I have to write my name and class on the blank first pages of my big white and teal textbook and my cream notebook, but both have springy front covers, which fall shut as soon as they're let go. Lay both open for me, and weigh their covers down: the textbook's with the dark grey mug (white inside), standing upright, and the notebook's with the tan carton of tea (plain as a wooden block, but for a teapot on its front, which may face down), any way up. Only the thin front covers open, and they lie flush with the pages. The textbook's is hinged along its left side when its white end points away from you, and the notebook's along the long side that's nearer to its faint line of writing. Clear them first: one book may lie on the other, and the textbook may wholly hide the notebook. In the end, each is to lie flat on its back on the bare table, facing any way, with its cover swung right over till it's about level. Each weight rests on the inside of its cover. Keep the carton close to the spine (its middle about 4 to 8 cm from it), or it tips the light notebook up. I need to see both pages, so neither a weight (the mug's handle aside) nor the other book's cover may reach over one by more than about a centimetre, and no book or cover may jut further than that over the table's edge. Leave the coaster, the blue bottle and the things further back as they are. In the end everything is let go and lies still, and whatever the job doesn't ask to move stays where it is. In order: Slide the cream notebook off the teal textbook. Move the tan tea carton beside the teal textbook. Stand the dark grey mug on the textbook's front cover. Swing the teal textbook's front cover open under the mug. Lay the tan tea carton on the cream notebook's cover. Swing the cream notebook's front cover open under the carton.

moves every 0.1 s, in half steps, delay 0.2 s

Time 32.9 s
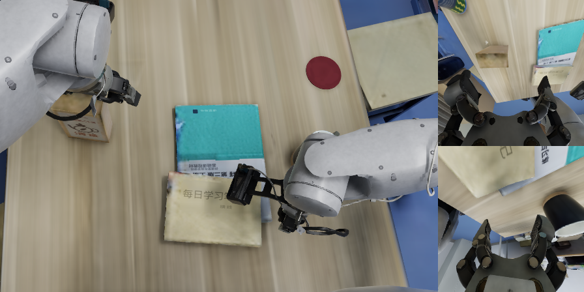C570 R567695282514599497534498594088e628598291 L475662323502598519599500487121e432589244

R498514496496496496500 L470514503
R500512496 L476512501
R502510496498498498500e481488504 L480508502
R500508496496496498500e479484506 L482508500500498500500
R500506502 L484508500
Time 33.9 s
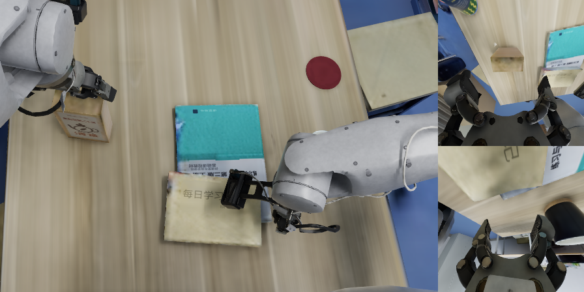C570 R567700282519598494529500596088e621596292 L465666326502598520599500489121e431588242

L496502500
hold
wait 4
R490524497500502500500 L500530504
R481548492500504500500 L501560508
R487536490 L502550500
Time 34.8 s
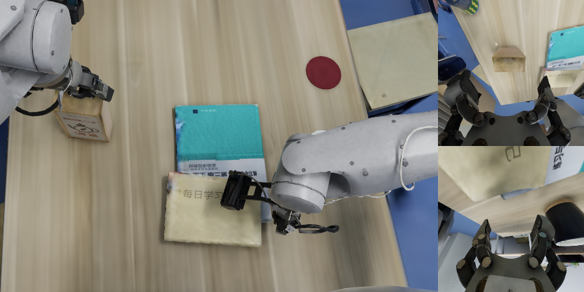C570 R567701282519598494529500596088e620596292 L464666326502598520599500489121e431588243

R495530493 L500542496
R496534500 L500544502
R482526498 L500554496
R466510498 L502554496
R443502504500496502500 L502532498
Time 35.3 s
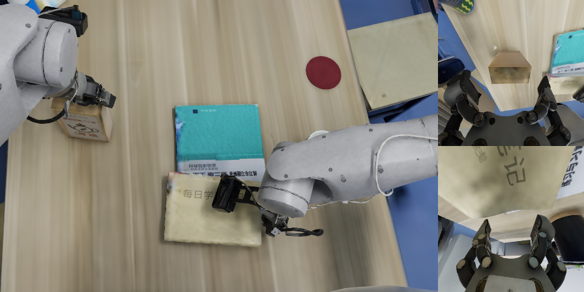C570 R564710281519598494531500595088e615602291 L464678327502598520599500490121e432592244

R431500506502494504500 L500514496
R423498507501494506500 L500502500500500500460
R421498505501494506500 L500502500500500500460
R443498502501496506500 L500502500500500500460
R444500500501494506500 L500502498500500500460
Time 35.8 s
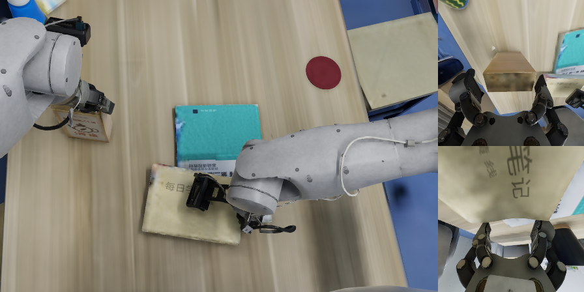C570 R550711283517598495528500596088e604605290 L464683327502598520599500489103e433595245

R433500505501494506500 L500500498500500500460
R439498501501496506500 L500500500500500500460
R440498499500494504500
R433500503500492504500
R444498500
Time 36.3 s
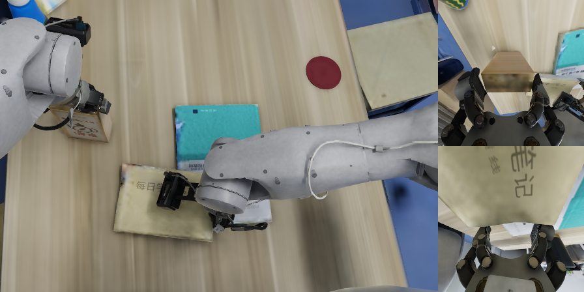C570 R537710284513599497524499597088e595606288 L464683327502598520599500489097e433595245

R448498496500496502500 L500470500
R446500500500496502500 L502440500
R452498497500496504500 L501440506
R450498496499496506500 L520446518e502494504
R442500500501494506500e465522472 L536450522502504500490e510498517
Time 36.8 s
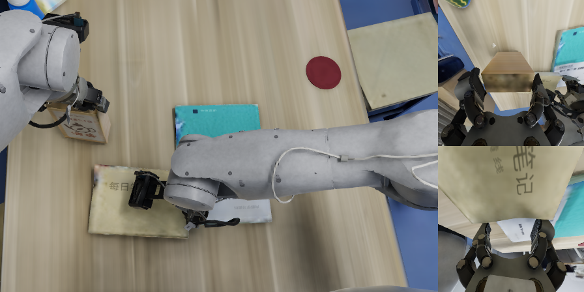C570 R523711286511599498519500598088e584609283 L464678326502598519599500489097e433593245

R466476498e491506493 L558462535502510498490
R501456490 L566480540502510500490
R516462500 L549490532502506500490
R513452506 L545492527502506500490
R510436501 L545492529500506500490
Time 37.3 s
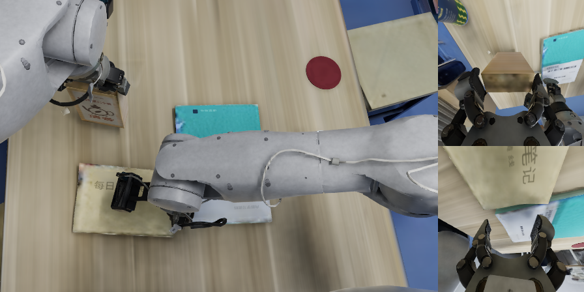C570 R516706285508600499516500599088e581608282 L474670332503598520599500485097e437592251

R506430505 L551492530500508500490
R530454515501508506491 L547492529500508500490
R556474522505514511491 L547494529500508500490
R575482529505518511494 L551494530502508500490
R548488517503512506500 L532494520
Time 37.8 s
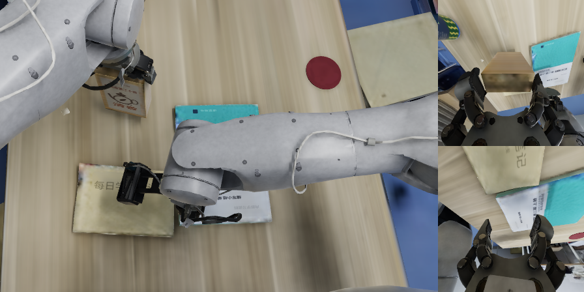C570 R519694285506600499518500598085e587602287 L484670338504598519598500480097e444593258

R546488519503512508494 L532494520500504502490
R554484520505514513494e577478513 L537494526500506502490
R571482528505518511500e595478511 L553492530500508500490
R550488520504510504500 L532494520
R549488516503510506494 L532494520502504500490
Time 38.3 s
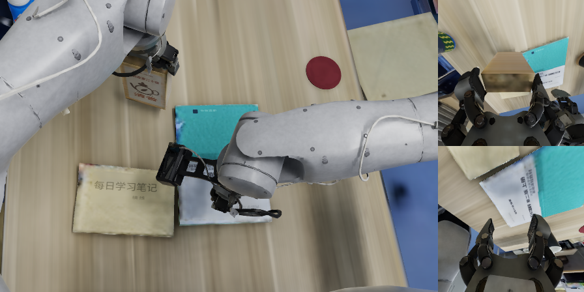C570 R534690291497600504532498595074e609598292 L496669345505598519597500474097e453594265

R556484520505514513494 L540494525502506500490
R574482526507518513500 L551494530500508500490
R550488518503512506500 L532494522
R549490516503512506494 L530494519500504500490
R558486521505514511494 L538494524502506500490
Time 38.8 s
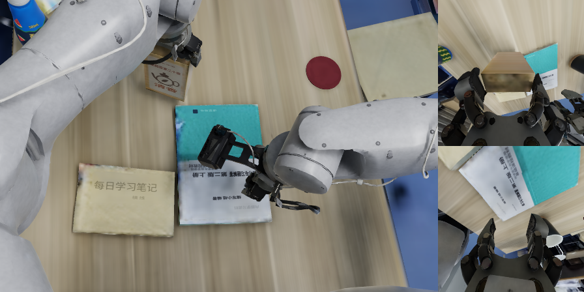C570 R548687296490599509542497591069e628595291 L506669350506598519595500470097e462594270

R574484526505518513500 L551492528502508500490
R551490516503512506500e565508473 L532494520e540486517
R551490516503512506494e564510469 L526498519500504502490
R557484516503516510494 L526502521
R566484523505518513500 L538502520502504500490
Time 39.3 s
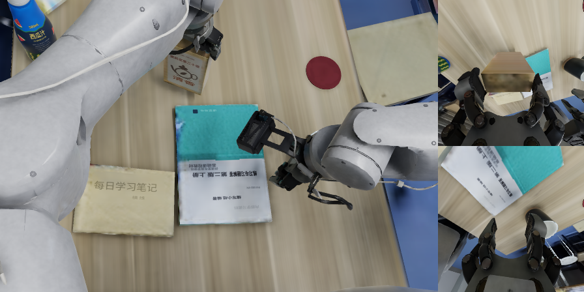C570 R560684301484598514552497586062e644594285 L514669355507598519594500466097e472593274

R547488515503512508500 L525500515
R539490512503510506494 L513506510500502500490
R535488514503508506494 L507512507
R535490514503510506500 L508512505
R529492511504508504500 L506510505
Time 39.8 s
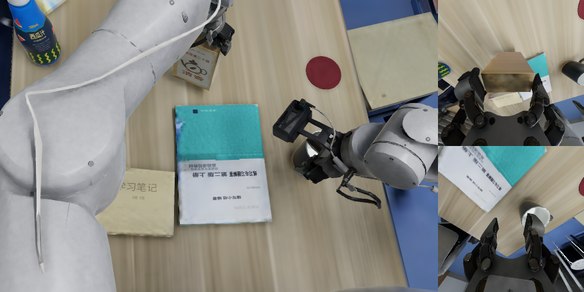C570 R571682304478596518560499580055e657594277 L519670358507598519593500464097e481593276

R523492509502506504500 L506506505
R519494506 L506504503
R515494506502504502500 L506504503502502500490
R513494506 L504504502
R513494506502504502500 L504504502
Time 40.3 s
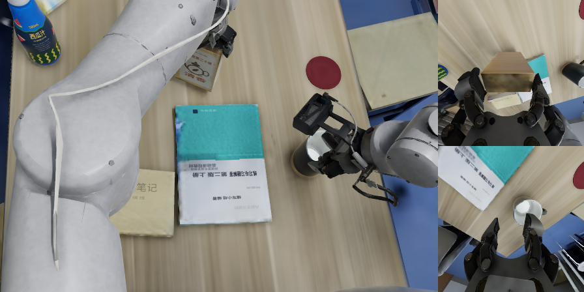C570 R578680306476595521565500576052e664593271 L521673359507598519593500464097e484595277

R513496506502504504500e516508482 L504502502
R510496503e514508483 L504500502
R506498501
hold
hold
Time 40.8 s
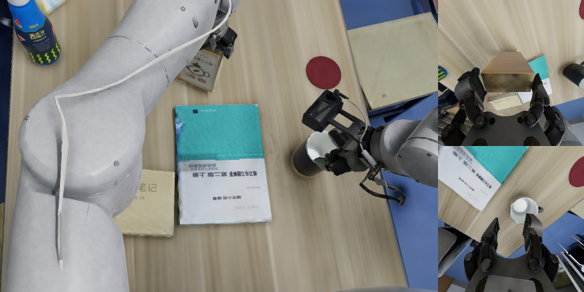C570 R580679307474594523566500575052e667594268 L521675359507598519593500463097e485596277

hold
R497528506 L500516502
R493558509 L500534502
R496548504 L500528498
R498542498 L500522498
R496546502 L500522500
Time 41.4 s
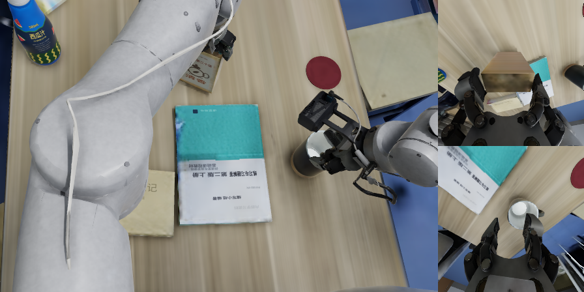C570 R580685309474594523567500575052e665596269 L521678360507598519593500463097e487597276

R498554498 L500524498
R499554494 L500520498
R500532496 L500508500500502500525
R500514496 L498504500498502500525
Re500510496 L500500500500500500521
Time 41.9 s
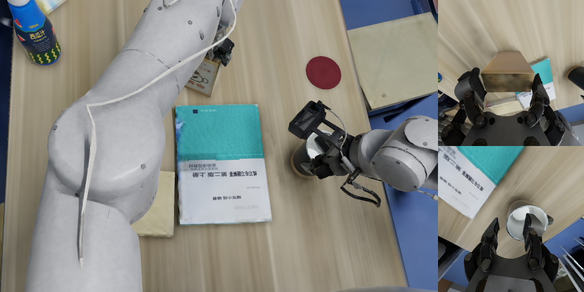C570 R579695309474594523567500575052e663600271 L522683360507598519593500463097e490599276

Re500510496 L500500498500498502506
hold
hold
hold
R500500500500502500460
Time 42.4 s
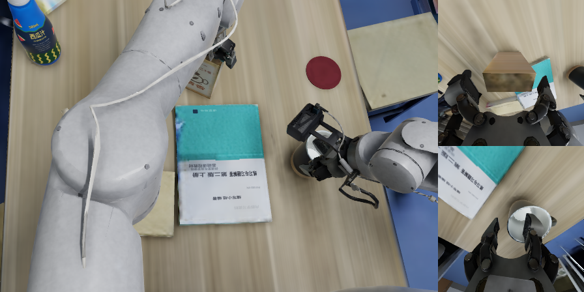C570 R579696309474594523566500575052e662602271 L522683360507598519593501462119e490600276

R500500500500502500460
R500500500500500500461
R500500500500500500480
R500500500500500500482
R500500500500500500481
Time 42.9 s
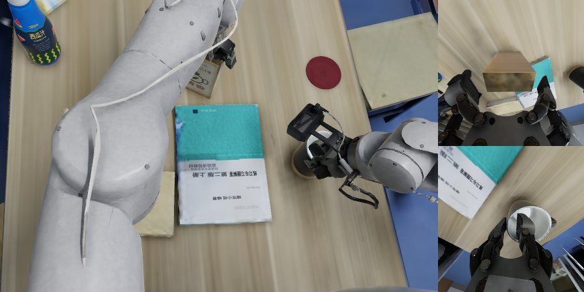C570 R579697309474594523567500575020e662602271 L521683360507598519593501463119e490599276

R500500500500500500481
L500482500
L500464500
L498450502
L498446502
R500468500 L500430502
R500436500 L500414500
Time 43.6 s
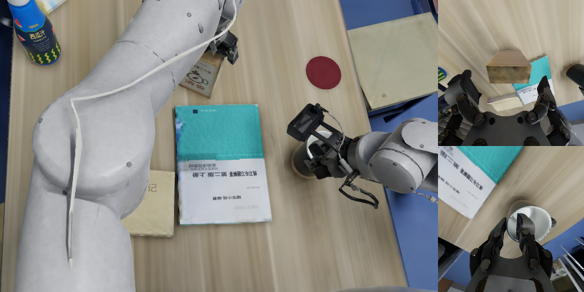C570 R579697309474594523567500575020e663602271 L521676359506598519593502462119e486596276

R503428510 L490458479497494492477
R510438515504502500490 L483512458494488485477
R517446514 L472546443490486483484
R509462511 L485532458493490487500
R520462516504504498490 L484530460493490487475
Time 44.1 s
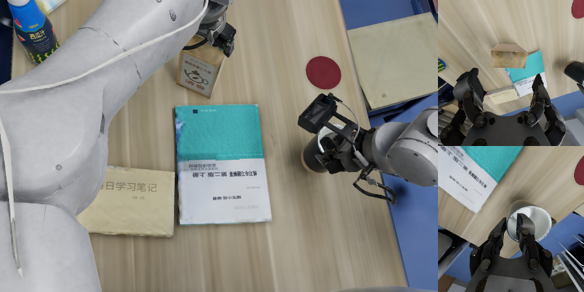C570 R582685309475594522567500574020e666597268 L519668354511598516594495468099e475593275

R532458518502506496490 L485534452492488485475
R538448524502508498490 L474546443490486485484
R526462519e517494478 L484532460493490487500
R528462519504504498490e517496478 L486530460493490487475
R534458518502504498490 L483534452492486485475
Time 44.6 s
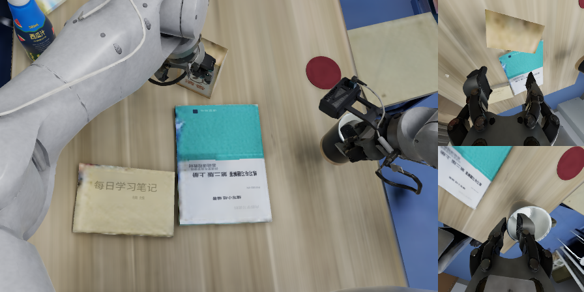C570 R588675312478595524570498571020e670593264 L514677342520597511596483478073e461599268

R540450523502506498490 L474544443490484485483
R528462521502506498490 L482532460493490489500
R528462519502506498490 L484530460493490487475
R534456520502506498490 L483534454492486485475
R539450527504506498490 L474544445490484485484e464538448
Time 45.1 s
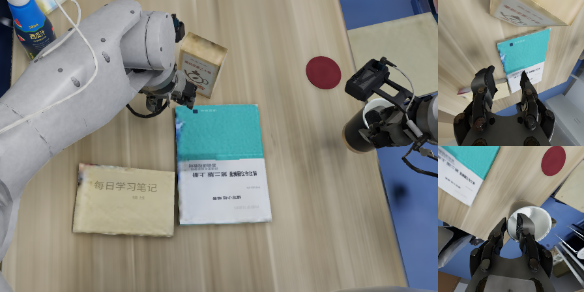C570 R596666316481595525573496569020e674591259 L511685331530595507595471488044e451605260

R528462521504504498490 L482530460493490489500e474530459
R524470517502504498490 L485524468495490491475
R523472513502504498490 L489520473497490492475
R521472514 L487522472495492491487
R515476512502504500490 L489518477495494491500
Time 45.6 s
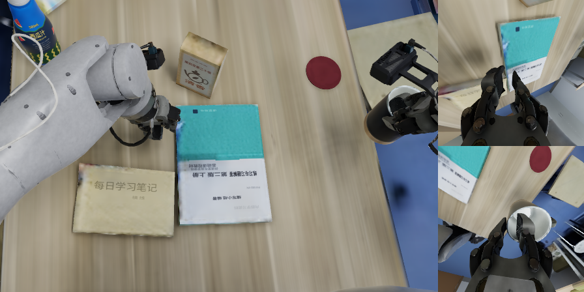C570 R604658319485595526575494566020e676589256 L507693320538592505592462500007e445610252

R513480511 L492512485497494494500
R511484509 L491510487498494496500
R509486509 L495508489498496496500
R507486507 L493508491
R507486507502502498490 L495508491498496496500
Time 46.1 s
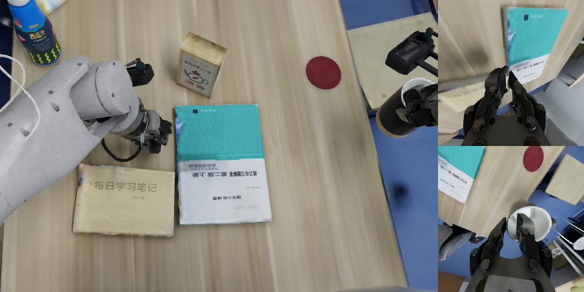C570 R608654321485595527576494564020e677588254 L505697315543590503590457505000e442612247

R507488507 L493508491498494496500
R505488507 L495506491
R503492506 L496502498
R502494504
R500496504
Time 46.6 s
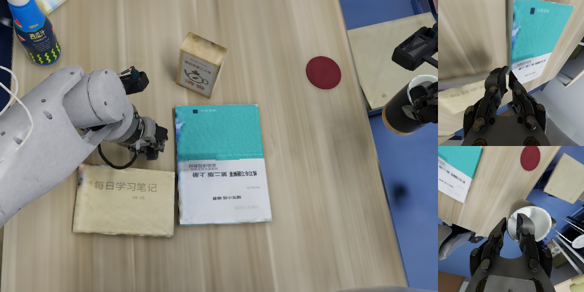C570 R609652322487595527577493564020e677587254 L504699313544590503589456507000e441613245

R500496504
R498496502
R498496502
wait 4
L508530501
L516558502
L515548496
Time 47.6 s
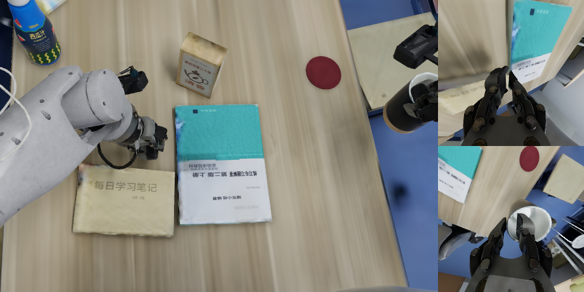C570 R610651322487595528577492564020e677587254 L504699314545589504589455508000e441614245

L511544495
L512550501
L515552496
L511540495
L514522500
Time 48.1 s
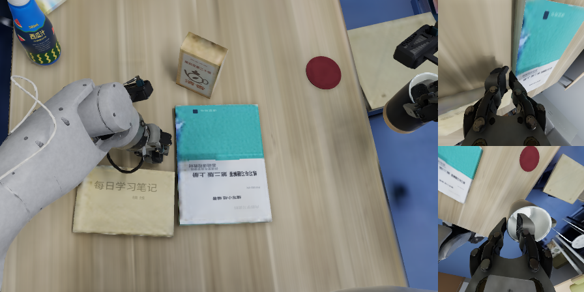C570 R609651322487595528577492564020e677587254 L506711314545589504589455508000e446619247

L524510499
L530504499
L530504499
L530504499
L530502499
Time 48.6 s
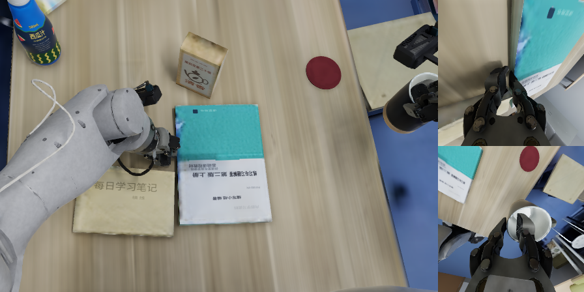C570 R609651322486595528577492564020e677587254 L511715315545589504589455509000e450621249

L530500497e516514502
L526502499e514514500
L525486497
L521472496
L518464500
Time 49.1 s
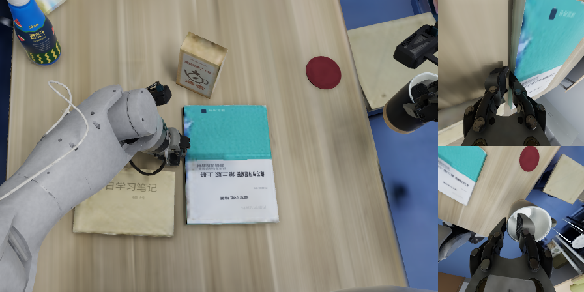C570 R609651322486595528577492564020e677587254 L516715315544590504589456509000e453623250

L516464502
L518456502501502488500
L520450502502502480500
L520446502503500474500
L522444500503500470500
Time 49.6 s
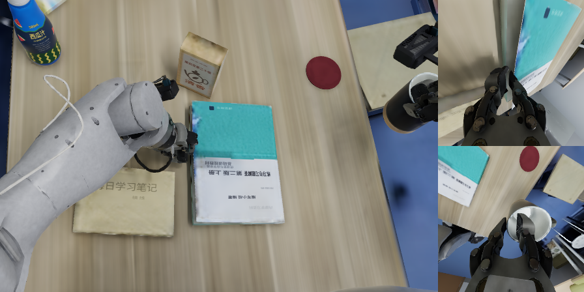C570 R609651322486595528577492564020e677587254 L519707315548587504587451508000e451622249

L530436499501500474500
L538430500500500478500
L548426503501502488500
L550430504
L560430505e515502514
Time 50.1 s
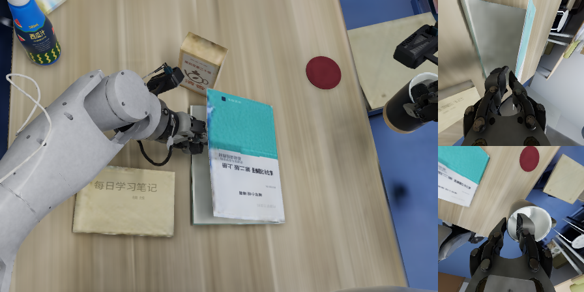C570 R609651322486595528577492564020e677587254 L527691316566575506575434508000e447621246

L568434506e522506519
L576442501
L581448497
L581456493
L578464489
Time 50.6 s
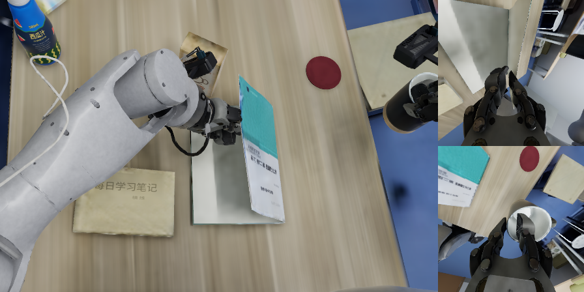C570 R609651322486595528577492564020e677587254 L541677316566575505575434508000e451621250

L570472488
L570480486
L574486482
L571490480
L571500478
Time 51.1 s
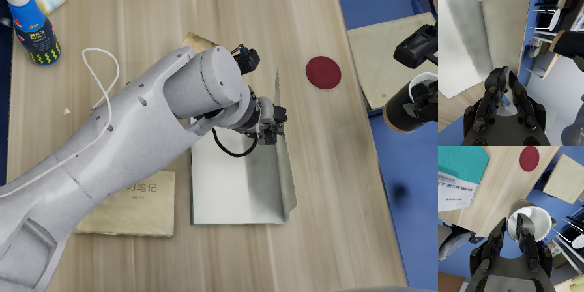C570 R609651322486595528577492564020e677587254 L559670315566575506574434508000e459622255

L571514478
L563518477
L557528478
L557538480
L555542476
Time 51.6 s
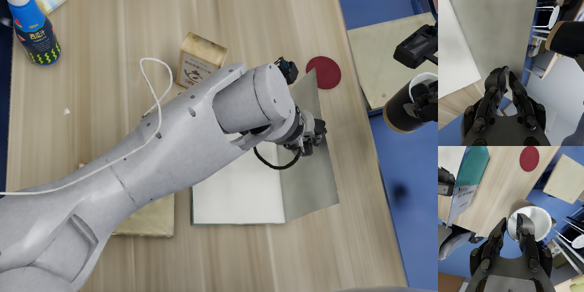C570 R609651322486595528577492564020e677587254 L575671310567574506574433507000e469626258

L545550473
L537560472
L523546476
L517546476
L517556478
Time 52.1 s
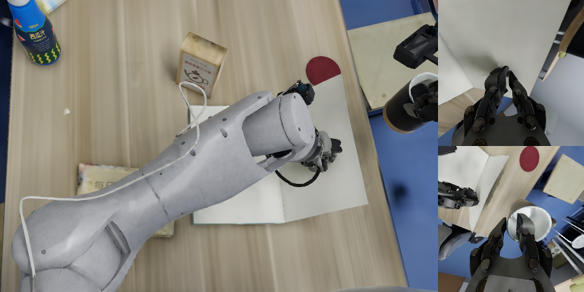C570 R609651322486595528577492564020e677587254 L586682306567574506574433507000e478631256

L511546477
L504542478e510520479
L502540484e508520479
L501546476
L502524486
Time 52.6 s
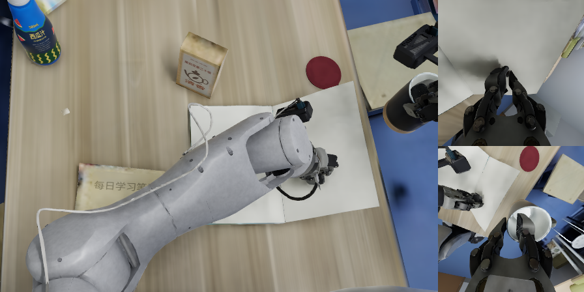C570 R609651322486595528577492564020e677587254 L588691303566574507574433506000e481635253

L499520488
L497520490
L493524487
L493522489
L495518491
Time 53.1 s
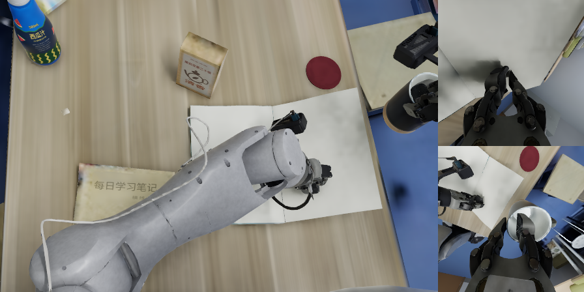C570 R609651322486595528577492564020e677587254 L588699299567574506574433507000e481638250

L495516491
L495516491
L495516493
L495514493
L496508496
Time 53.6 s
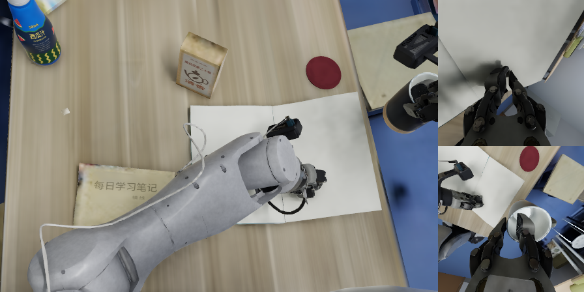C570 R609651322486595528577492564020e677587254 L587702298567574506574433507000e481639248

L498506496
L500504496
L500504496
hold
hold
hold
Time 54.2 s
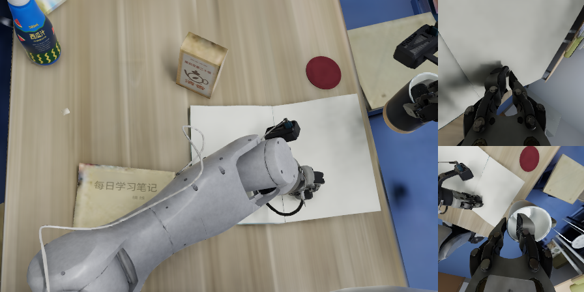C570 R609651322486595528577492564020e677587254 L586704297567574506574433507000e480639248

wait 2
R476518495
R453536491
R445544484
R445546484496494500490
R441548485
